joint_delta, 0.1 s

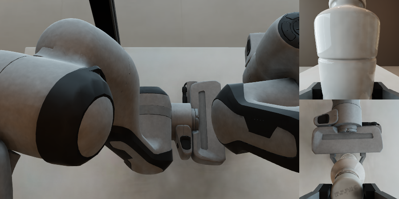R joints 12 -1 -4 -154 0 153 -35, 408 -192 196, 0 0 -100, 100 -3 0, 37. L joints -12 55 -18 -115 -110 108 -140, 407 -190 67, 0 -100 0, -100 0 0, 54. Camera 143 14 915, 35 0 -94, 0 -100 0

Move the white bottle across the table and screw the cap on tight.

R501513501498505516497463 L499506501505500500501459
